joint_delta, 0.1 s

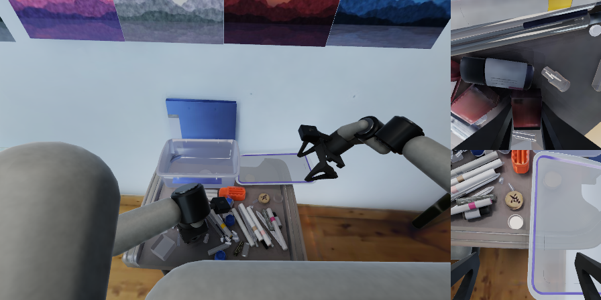R joints -11 56 -14 -117 -2 20 -77, 486 -173 143, 0 55 -83, 100 0 0, 89. L joints -10 49 -54 -131 -26 84 -50, 337 147 15, -1 0 -100, -89 -45 1, 25. Torso joints 351. Base. Camera 63 60 629, 71 0 -71, 1 -100 1

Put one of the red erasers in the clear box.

L501505500491500503501475 B500500500
